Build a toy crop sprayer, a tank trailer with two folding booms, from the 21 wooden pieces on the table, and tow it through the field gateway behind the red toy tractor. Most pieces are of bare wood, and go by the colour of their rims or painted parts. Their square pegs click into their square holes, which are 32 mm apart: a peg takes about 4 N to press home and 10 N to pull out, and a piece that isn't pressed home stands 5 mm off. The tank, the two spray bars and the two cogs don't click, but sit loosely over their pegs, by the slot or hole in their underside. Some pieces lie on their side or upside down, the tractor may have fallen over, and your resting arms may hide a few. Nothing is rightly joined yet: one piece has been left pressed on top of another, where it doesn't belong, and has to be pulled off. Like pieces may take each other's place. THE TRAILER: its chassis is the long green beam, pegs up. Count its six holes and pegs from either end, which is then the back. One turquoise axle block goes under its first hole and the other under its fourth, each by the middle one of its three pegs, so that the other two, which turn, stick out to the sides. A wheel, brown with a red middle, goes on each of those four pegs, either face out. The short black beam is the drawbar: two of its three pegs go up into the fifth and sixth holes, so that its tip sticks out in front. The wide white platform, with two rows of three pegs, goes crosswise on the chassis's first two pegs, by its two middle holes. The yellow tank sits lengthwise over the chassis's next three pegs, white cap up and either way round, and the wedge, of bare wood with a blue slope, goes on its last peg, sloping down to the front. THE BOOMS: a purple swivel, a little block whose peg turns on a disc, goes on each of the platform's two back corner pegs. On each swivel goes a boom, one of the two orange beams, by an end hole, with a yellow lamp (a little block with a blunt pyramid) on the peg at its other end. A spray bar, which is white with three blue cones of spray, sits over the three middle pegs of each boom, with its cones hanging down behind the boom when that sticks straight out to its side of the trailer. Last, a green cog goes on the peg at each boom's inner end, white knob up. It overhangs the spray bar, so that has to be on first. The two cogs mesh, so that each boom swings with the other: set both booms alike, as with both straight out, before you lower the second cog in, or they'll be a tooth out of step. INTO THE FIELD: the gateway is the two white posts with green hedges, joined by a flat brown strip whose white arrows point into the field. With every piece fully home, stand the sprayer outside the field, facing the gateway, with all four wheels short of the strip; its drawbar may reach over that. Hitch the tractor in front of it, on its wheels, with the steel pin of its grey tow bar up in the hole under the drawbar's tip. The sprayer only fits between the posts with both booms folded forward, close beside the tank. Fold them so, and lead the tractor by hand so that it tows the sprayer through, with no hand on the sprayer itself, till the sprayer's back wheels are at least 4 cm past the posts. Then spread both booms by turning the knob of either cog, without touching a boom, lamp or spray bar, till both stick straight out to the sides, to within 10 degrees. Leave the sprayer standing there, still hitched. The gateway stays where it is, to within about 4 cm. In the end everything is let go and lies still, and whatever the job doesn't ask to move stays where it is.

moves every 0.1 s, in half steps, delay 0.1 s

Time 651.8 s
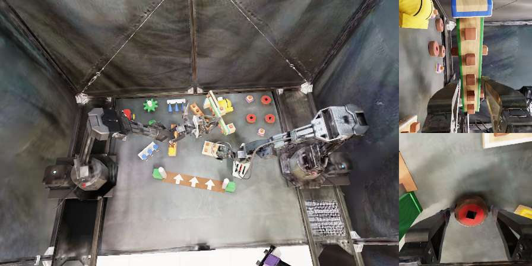C565 R547757318499600499535501594064 L523726365592501539499400503031

R500500500500500500460
R502498501500500500460
R502500501500498500460
R500500500500500500460
hold
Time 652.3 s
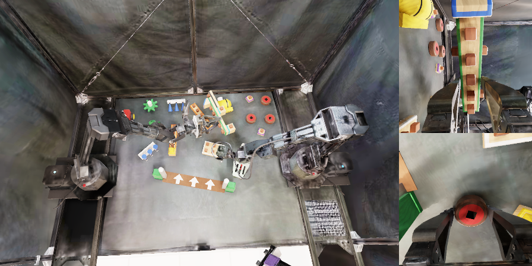C565 R547757318499600499535501594051 L523726365592501539499400503031

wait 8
R499486502
R500472500
R497442501
R492418499
R483386507499502504490
R476364515499506504490
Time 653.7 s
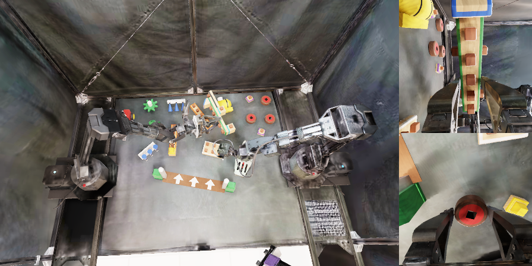C565 R548747319501600499535500594051 L523726365592501539499400503031

R456368545501518504490
R439382573501530504490
R433396598501540504490
R436406612501542503490
R447410619501544503490
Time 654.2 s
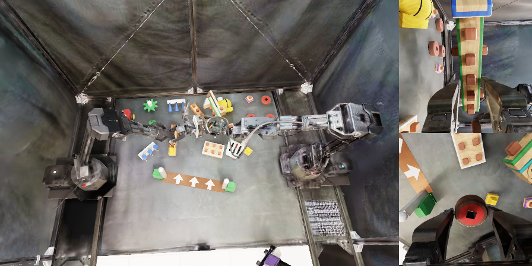C565 R538723330500600499550501586051 L523726365592501539500400503031

R455412624501544503490
R471422621501540504490
R481430616501538504490
R493468573501524503490
R497504535501512503490
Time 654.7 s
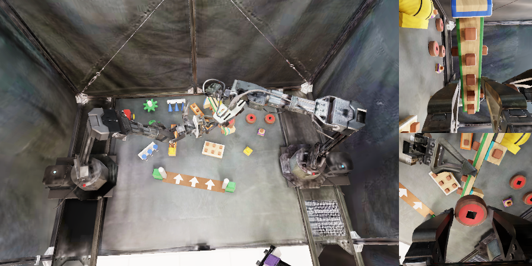C565 R531709354500600500573501568051 L523726365592501539500400503031

R496512507
R497506503
hold
hold
hold
